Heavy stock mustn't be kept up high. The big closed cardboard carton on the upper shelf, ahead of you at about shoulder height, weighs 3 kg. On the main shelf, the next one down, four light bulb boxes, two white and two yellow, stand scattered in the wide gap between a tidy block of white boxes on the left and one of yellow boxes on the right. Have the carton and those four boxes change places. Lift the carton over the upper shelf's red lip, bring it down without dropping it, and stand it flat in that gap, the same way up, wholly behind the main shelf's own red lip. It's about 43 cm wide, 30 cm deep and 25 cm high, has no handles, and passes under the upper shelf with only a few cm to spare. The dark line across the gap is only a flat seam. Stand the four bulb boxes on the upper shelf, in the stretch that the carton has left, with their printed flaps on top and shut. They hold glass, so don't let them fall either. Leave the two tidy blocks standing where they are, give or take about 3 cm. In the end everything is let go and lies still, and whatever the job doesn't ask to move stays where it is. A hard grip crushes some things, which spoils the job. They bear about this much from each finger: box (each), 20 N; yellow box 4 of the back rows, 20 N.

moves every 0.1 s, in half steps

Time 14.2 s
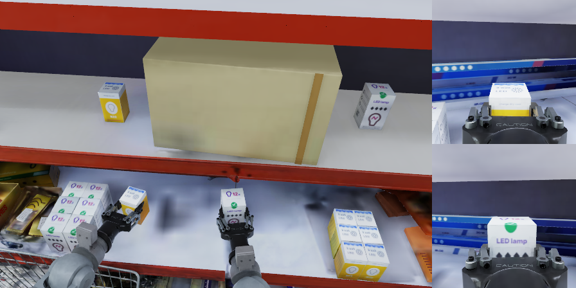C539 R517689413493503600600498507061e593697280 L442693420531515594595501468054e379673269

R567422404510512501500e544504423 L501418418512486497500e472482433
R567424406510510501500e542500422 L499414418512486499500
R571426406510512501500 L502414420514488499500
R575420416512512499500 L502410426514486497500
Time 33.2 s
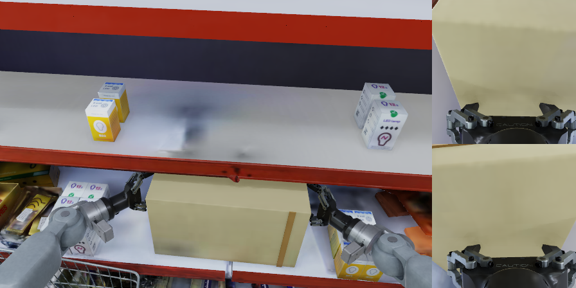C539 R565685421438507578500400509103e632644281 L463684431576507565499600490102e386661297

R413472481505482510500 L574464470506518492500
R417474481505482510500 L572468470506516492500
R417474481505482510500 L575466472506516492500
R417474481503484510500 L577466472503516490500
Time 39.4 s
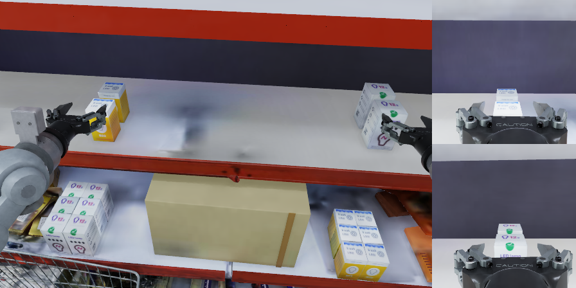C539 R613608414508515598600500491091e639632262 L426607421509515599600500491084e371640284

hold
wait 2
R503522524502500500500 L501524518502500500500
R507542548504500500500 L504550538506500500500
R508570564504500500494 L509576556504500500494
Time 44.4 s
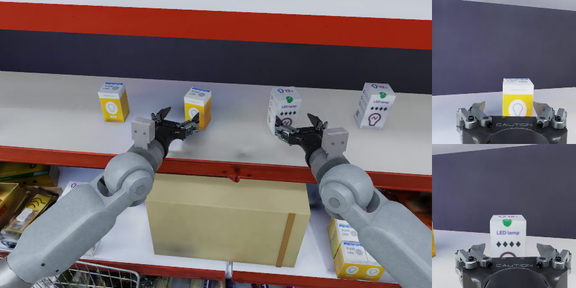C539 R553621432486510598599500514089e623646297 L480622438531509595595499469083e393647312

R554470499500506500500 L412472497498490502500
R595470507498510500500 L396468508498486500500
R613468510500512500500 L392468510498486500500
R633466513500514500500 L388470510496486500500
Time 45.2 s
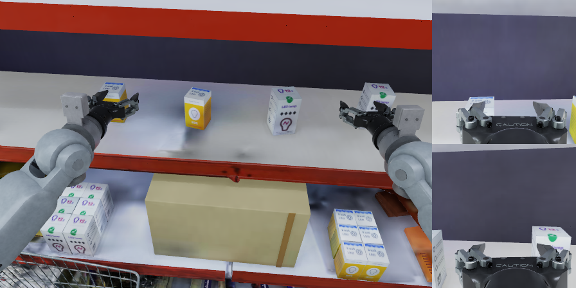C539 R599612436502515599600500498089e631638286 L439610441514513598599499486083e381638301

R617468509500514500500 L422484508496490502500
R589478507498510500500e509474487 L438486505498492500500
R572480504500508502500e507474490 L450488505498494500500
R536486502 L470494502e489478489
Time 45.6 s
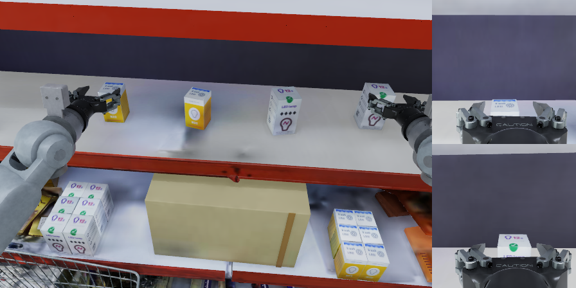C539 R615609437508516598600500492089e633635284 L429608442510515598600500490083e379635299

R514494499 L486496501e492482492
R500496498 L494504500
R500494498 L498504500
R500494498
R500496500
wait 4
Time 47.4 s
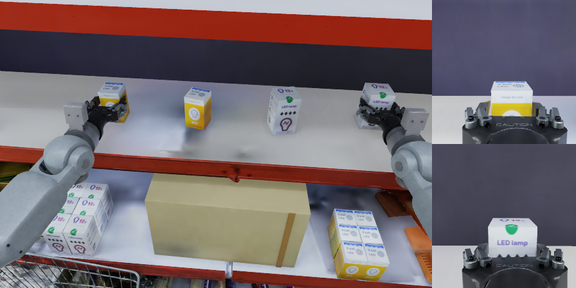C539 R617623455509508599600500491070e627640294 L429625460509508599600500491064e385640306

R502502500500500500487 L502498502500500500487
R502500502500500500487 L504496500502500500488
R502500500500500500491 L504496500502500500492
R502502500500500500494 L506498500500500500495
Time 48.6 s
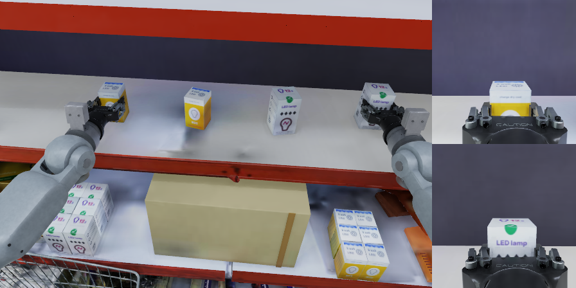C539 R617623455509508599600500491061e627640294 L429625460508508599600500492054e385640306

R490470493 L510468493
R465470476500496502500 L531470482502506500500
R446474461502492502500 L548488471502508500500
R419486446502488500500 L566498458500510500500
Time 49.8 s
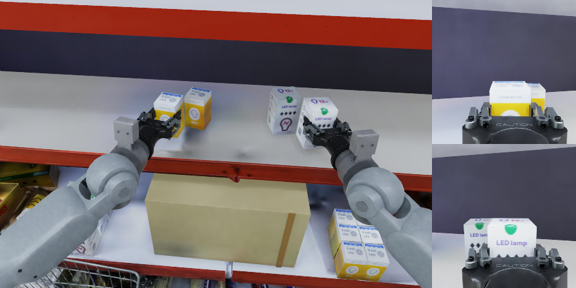C539 R564619428488509599599500512061e629643288 L475619434529507595596500471054e388644308

R404500475502488500500 L572512468500510500500
R441516485500494500500 L543526480498506500500
R463530492 L521534489
R488522497 L508528496
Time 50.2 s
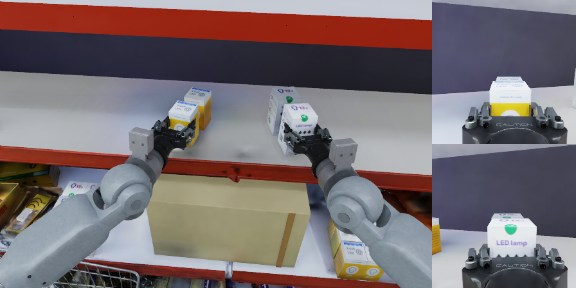C539 R554622425485509598599500515061e627646291 L483623431533508594595499467054e390646309

R492508498 L504512498
R496500498
hold
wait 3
R498500500500498500529 L500502502500500500530
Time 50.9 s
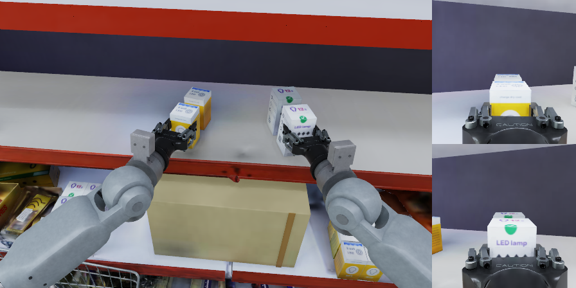C539 R553623425485508598599500515061e627646291 L484624430533508594594499467054e390646309

R498500500500498500529 L500500502500500500530
R505498480500500500522 L493500480500500500522
R510496461500500500507 L486498463500500500506
R512490435 L478490437
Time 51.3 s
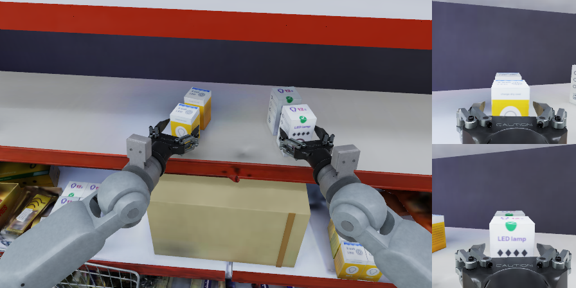C539 R554623419484509598599501516089e630644286 L482624425532508594595499468083e386646306

R513486417 L473486419
R511484409 L473486411
R509486409 L475486411
R508488425 L482486429
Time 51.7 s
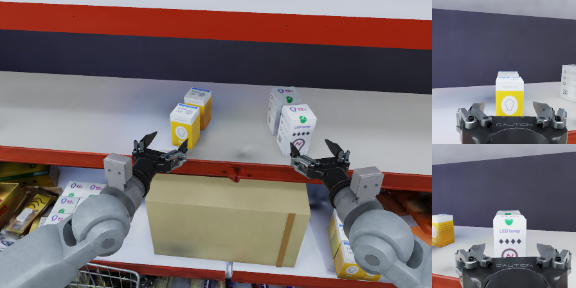C539 R557621402484509598599501516089e636639273 L476622409532508594595499468083e378645295

R507490442 L487488445
R502494470 L492494470
R499496490 L497496490
hold
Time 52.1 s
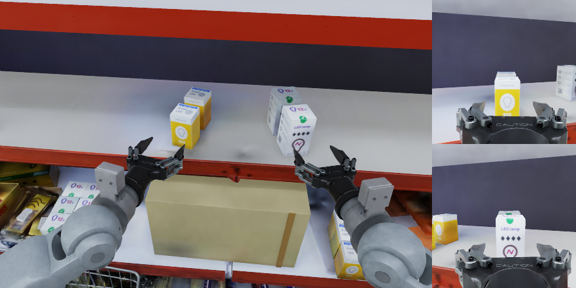C539 R557620397484509598599500516089e638635267 L475622404533508594594500467083e375644291

hold
hold
hold
hold
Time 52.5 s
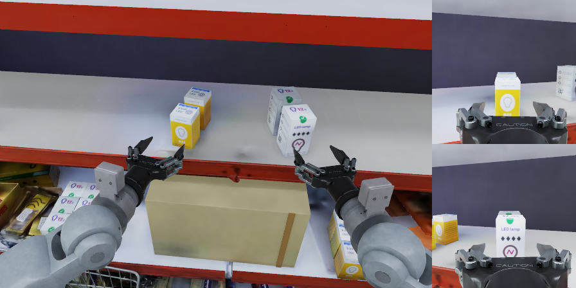C539 R557620396484509598599500516089e638635267 L474621404533508594594500467083e375644291

hold
hold
hold
hold
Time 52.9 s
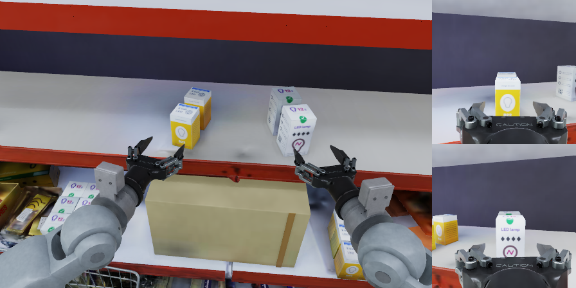C539 R557620396484509598599501516089e638635266 L474621404533508594594500467083e375644291

hold
hold
hold
hold
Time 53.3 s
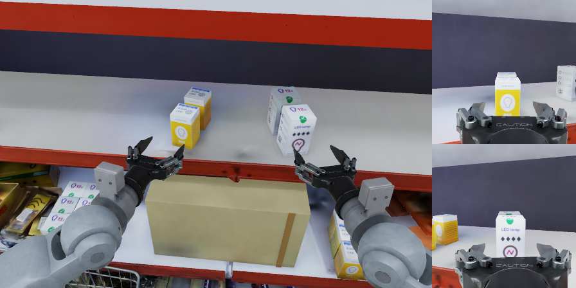C539 R557620396484509598599501516089e638635266 L474621404533508594594500467083e375644291

done
